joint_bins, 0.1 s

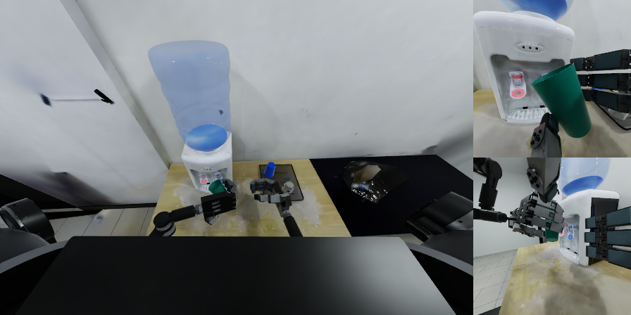R joints 76 -78 -112 -80 72 -36 18, 353 -99 255, -13 99 -5, -68 -5 73, 88, tips -109 -51 140, -141 -151 138, -115 -170 137, -90 -189 129. L joints -59 -85 -93 106 -90 -51 -10, 380 88 200, 84 31 -46, 52 -71 47, 46, tips -109 58 137, -124 131 132, -91 140 132, -61 150 124. Torso joints 105. Base. Camera 40 1 891, 66 0 -75, 0 -100 1

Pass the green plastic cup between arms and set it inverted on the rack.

128 128 128 128 128 128 128 195 128 128 128 128 128 128 128 128 128 128 128 128 125 120 141 123 111 142 130 101 128 128 128 128 128 128 128 128 128 128 128 128 128 128 128 128
